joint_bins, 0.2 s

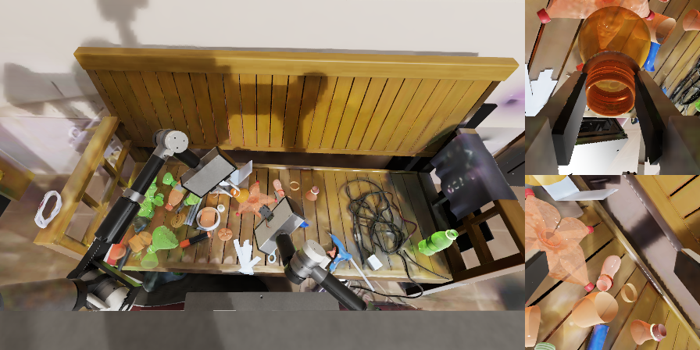R joints 103 -89 -140 -90 -32 52 7, 513 -25 204, 85 17 -50, 48 -63 61, 67. L joints -106 -98 117 -88 -29 92 -58, 556 97 206, -4 -53 -85, 44 -77 46, 22. Torso joints 356. Base. Head 0 57. Camera 145 -1 942, 54 0 -84, 0 -100 0

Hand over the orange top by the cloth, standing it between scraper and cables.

128 128 128 128 128 128 128 202 136 114 128 133 136 104 120 0 128 128 128 128 128 128
